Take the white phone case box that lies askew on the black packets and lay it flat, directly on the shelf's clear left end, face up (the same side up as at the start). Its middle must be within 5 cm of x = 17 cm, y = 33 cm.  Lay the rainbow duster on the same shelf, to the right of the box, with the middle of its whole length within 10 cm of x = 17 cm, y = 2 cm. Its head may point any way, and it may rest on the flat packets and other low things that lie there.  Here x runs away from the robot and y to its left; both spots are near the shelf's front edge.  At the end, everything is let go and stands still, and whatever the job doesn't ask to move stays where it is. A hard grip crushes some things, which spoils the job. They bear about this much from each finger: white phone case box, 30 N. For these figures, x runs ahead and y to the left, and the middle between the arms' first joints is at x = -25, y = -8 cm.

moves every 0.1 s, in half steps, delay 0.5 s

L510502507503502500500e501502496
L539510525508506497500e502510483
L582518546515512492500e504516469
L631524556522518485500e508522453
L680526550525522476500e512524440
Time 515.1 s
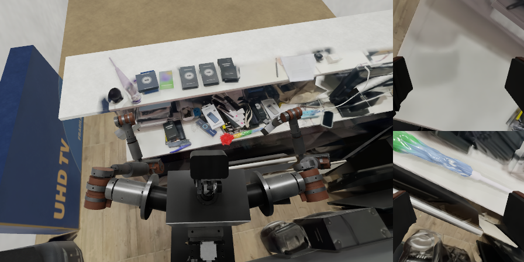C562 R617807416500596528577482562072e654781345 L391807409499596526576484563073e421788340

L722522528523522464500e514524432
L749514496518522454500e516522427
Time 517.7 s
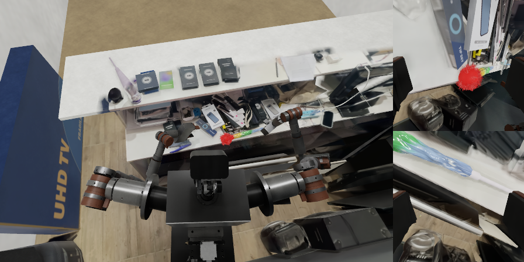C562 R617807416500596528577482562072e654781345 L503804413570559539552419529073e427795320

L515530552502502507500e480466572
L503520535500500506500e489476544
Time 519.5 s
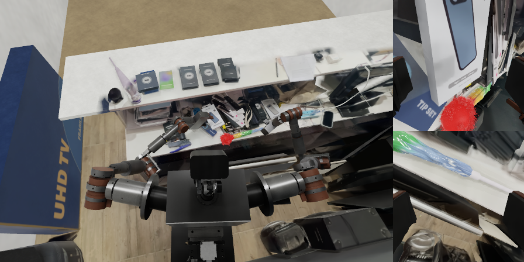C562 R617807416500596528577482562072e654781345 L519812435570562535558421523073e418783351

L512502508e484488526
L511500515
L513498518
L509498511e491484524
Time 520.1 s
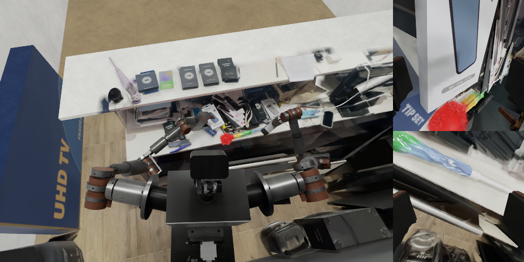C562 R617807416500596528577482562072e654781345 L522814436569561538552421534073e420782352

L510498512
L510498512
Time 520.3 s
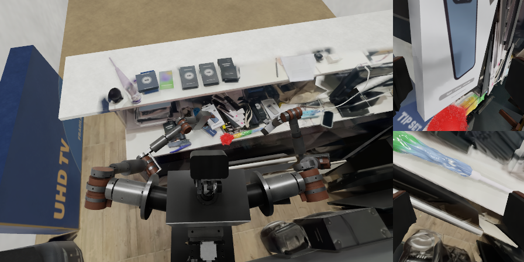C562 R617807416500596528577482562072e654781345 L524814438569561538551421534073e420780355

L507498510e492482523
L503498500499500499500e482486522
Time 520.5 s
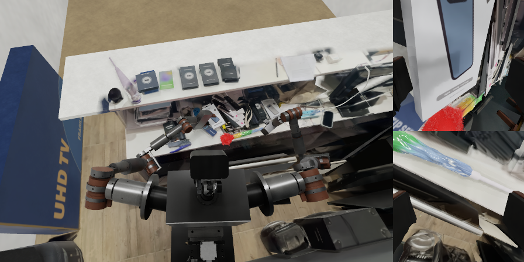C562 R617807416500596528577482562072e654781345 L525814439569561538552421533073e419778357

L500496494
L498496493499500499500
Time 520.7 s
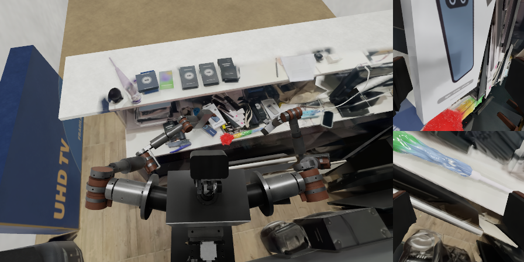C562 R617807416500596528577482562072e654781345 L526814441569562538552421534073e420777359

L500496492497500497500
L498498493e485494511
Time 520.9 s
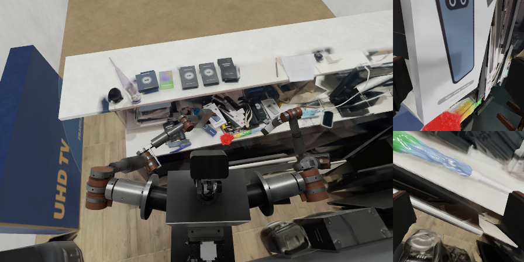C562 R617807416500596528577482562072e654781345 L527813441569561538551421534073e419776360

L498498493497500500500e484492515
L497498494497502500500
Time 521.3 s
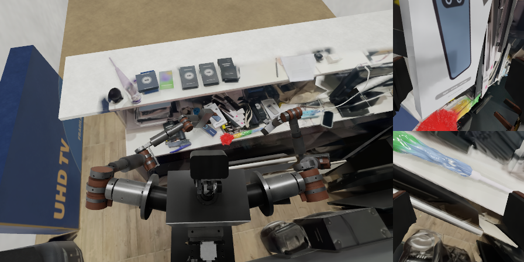C562 R617807416500596528577482562072e654781345 L527812440570561537551421534073e417775362

L500498497
L501498496499500499500
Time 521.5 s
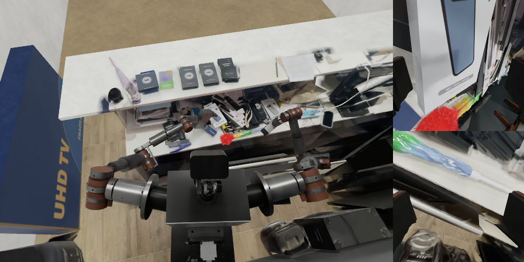C562 R617807416500596528577482562072e654781345 L527812439570561536550421536073e416775363

L500498494e488494510
L498498496e486492512
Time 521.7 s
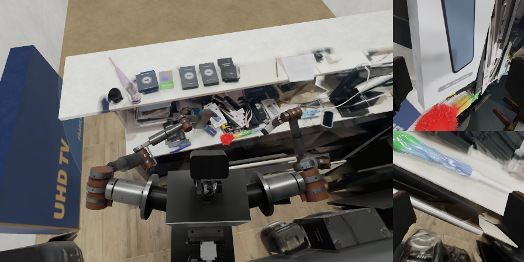C562 R617807416500596528577482562072e654781345 L527812438571561536550421536073e415774363

L497500497499500499500
L498498496
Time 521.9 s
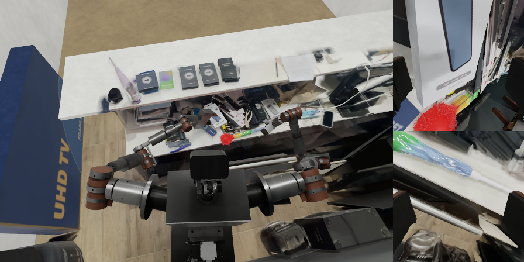C562 R617807416500596528577482562072e654781345 L527811438571561535550421536073e415774363

L500498494
L501498496497500500500
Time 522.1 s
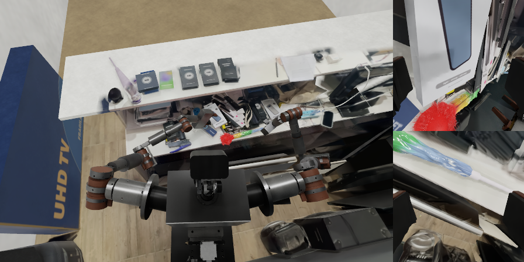C562 R617807416500596528577482562072e654781345 L526812437571561535550421537073e414774364

L498500496
hold
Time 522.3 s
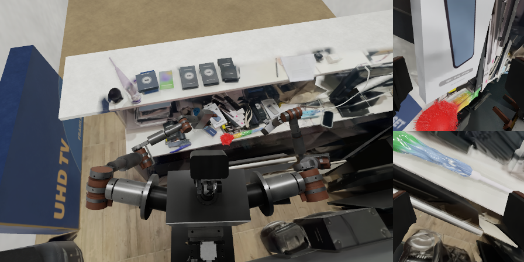C562 R617807416500596528577482562072e654781345 L527811437571561535549421537073e413774364

hold
hold
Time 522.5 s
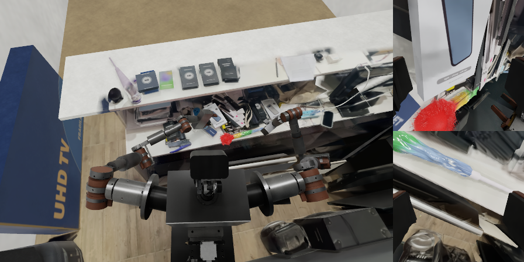C562 R617807416500596528577482562072e654781345 L527811437572560535549421537073e413774364

hold
hold
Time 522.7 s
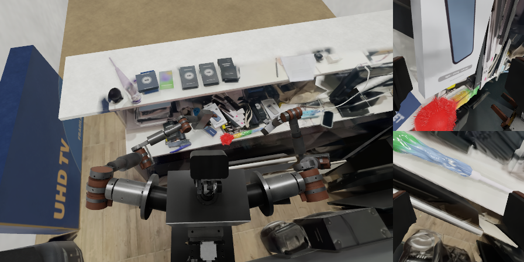C562 R617807416500596528577482562072e654781345 L527811436572561534549422538073e413774364

L506508500503504508500
L510518501508506518500
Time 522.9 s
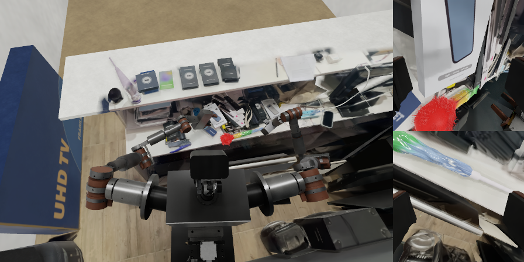C562 R617807416500596528577482562072e654781345 L526811436572561534549421538073e413774364

L513518501511508521500
L514518499509508519500
L516518504505504510500
L520518508
L519520509
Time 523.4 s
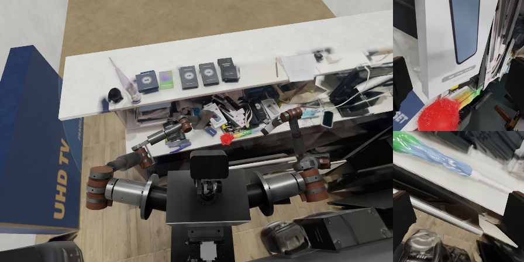C562 R617807416500596528577482562072e654781345 L527813436568565534555424535073e415772365

L517518508
L514516508
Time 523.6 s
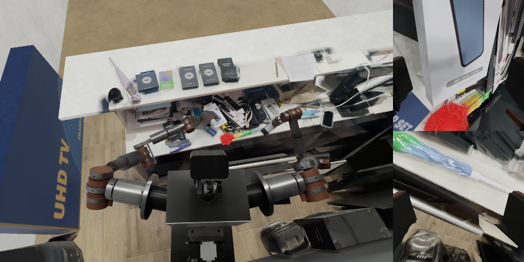C562 R617807416500596528577482562072e654781345 L529816436564569534562427531073e418770366

L510508504
L501492501497502489495
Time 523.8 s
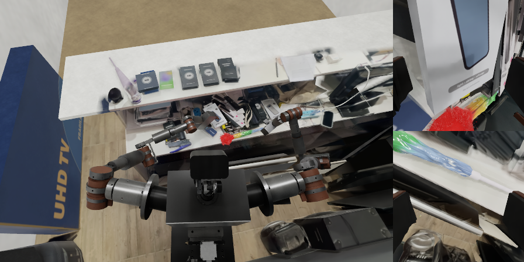C562 R617807416500596528577482562072e654781345 L530818437564569535562428530073e420769367

L497482500492502476495
L492482500492498473494
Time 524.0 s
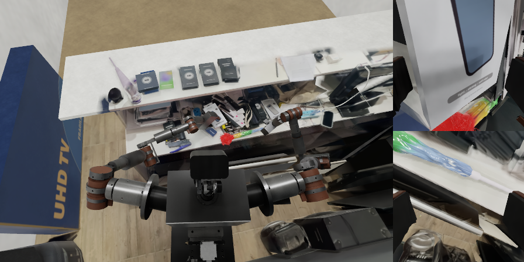C562 R617807416500596528577482562072e654781345 L532820438564569534562428530073e423768367

L490482499493496472494
L493478499496492472494
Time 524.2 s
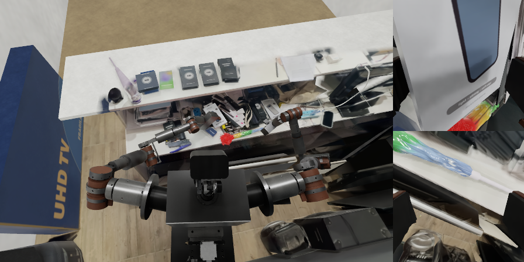C562 R617807416500596528577482562072e654781345 L533821438564569534562428530073e424768367

L493476499499490472494
L500476497503492473494e469526480
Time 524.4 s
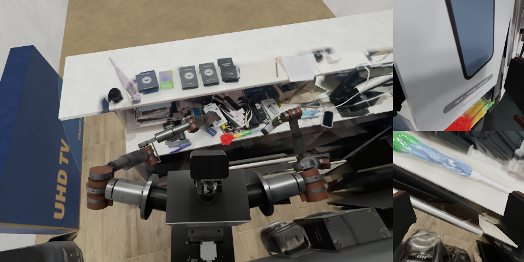C562 R617807416500596528577482562072e654781345 L533818438570564532556423531071e421769367

L500476500505494474494
L501482499505498483494
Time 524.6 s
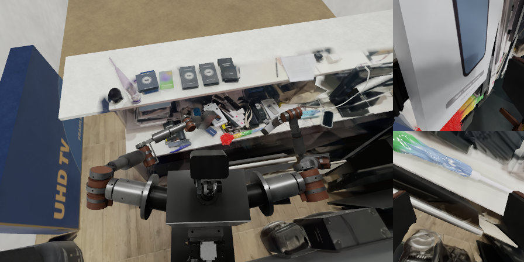C562 R617807416500596528577482562072e654781345 L533815438577555532545417534067e417772365

L500494500501498493494
L500500500499500499494
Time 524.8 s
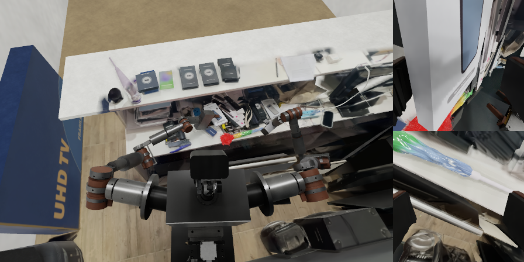C562 R617807416500596528577482562072e654781345 L532813438580549534537414535065e414775363

L500500500500500500494
L500500500500500500494
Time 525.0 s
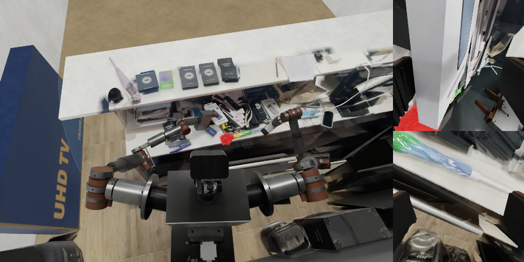C562 R617807416500596528577482562072e654781345 L533810438584540537527410534062e412777361

L501500499500500500494
L500500500500500500494
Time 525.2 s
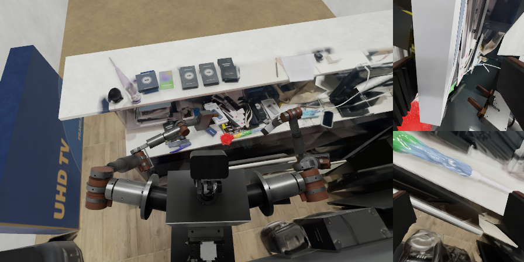C562 R617807416500596528577482562072e654781345 L533809438585537538525409534059e411777361

L500500500500500500494
L500500500500500500494
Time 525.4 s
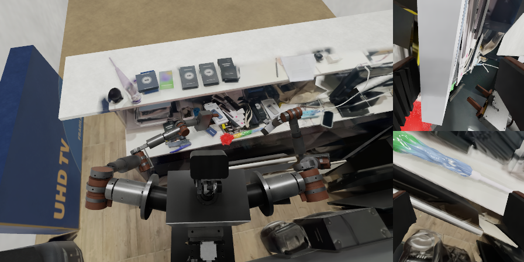C562 R617807416500596528577482562072e654781345 L532809438585537538524409534055e411778361

L500500500500500500494
L500500500500500500494
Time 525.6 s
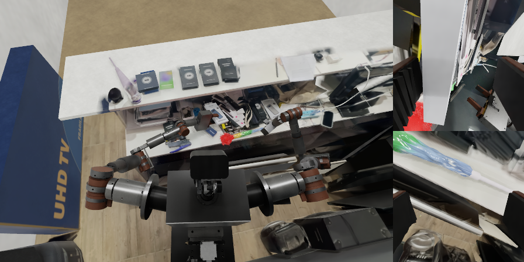C562 R617807416500596528577482562072e654781345 L532809438585537538524409534053e411778361

L500500500500500500494
L500502500500500500494
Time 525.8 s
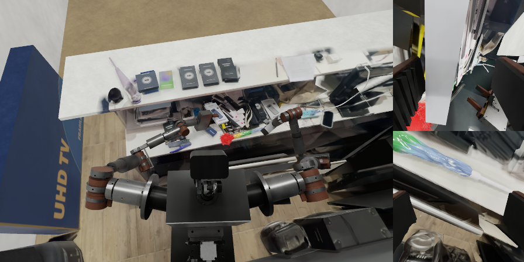C562 R617807416500596528577482562072e654781345 L532809438585537538524409534049e411778361

L500500500500500500494
L500500500500500500494
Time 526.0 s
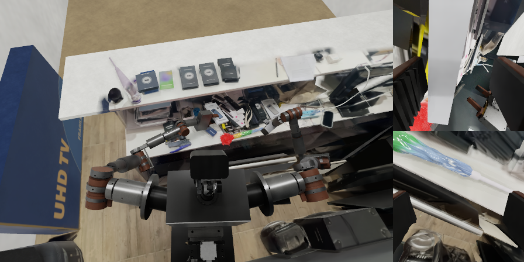C562 R617807416500596528577482562072e654781345 L532809438585537538524409534047e411778361

L500500500500500500494
L500500500500500500494
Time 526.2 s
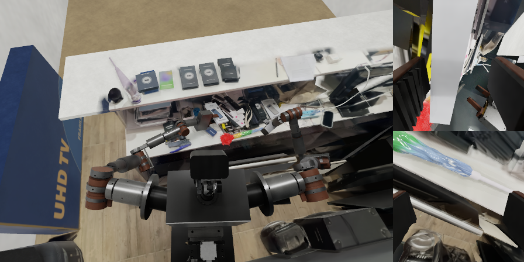C562 R617807416500596528577482562072e654781345 L532809438585537538524409534044e411778361

L500500500500500500494
L500500500500500500494
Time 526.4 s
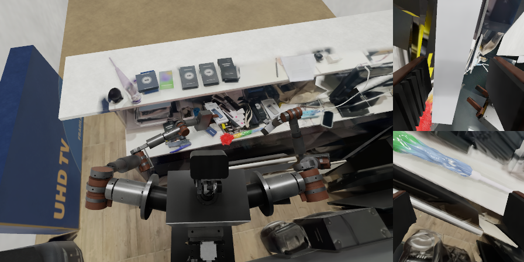C562 R617807416500596528577482562072e654781345 L533809438585537538524409534041e411778361

L500500500500500500494
L500500500500500500494
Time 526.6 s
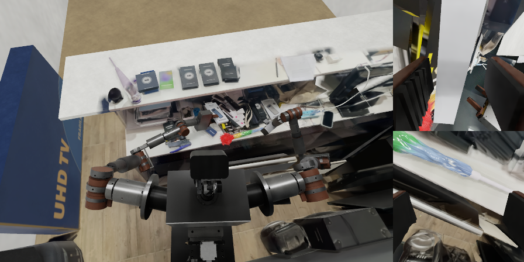C562 R617807416500596528577482562072e654781345 L533809438585537538524409534037e411778361

L500500500500500500494
L500500500500500500494
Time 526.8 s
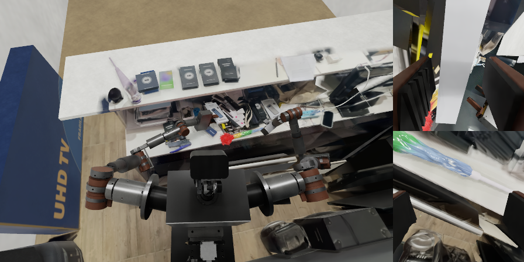C562 R617807416500596528577482562072e654781345 L533809438585537538524409534034e411778361

L500500500500500500494
L500500500500500500494
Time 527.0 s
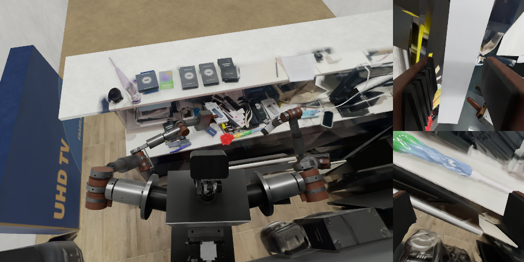C562 R617807416500596528577482562072e654781345 L533809438585537538524409534031e411778361

L500500500500500500494
L500500500500500500494
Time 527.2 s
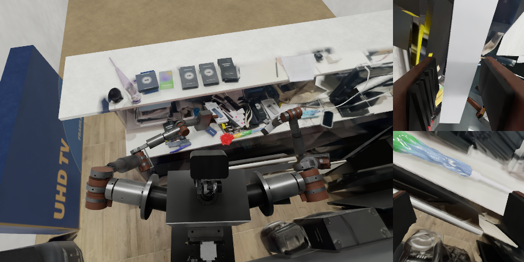C562 R617807416500596528577482562072e654781345 L533809438585537538524409534028e411778361

L500500500500500500494
L500500500500500500494
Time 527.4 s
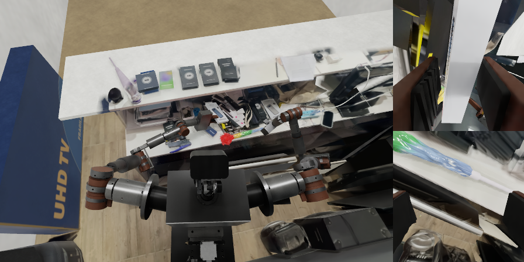C562 R617807416500596528577482562072e654781345 L533809438585537538524409534026e411778361

L500500500500500500494
L500500500500500500494
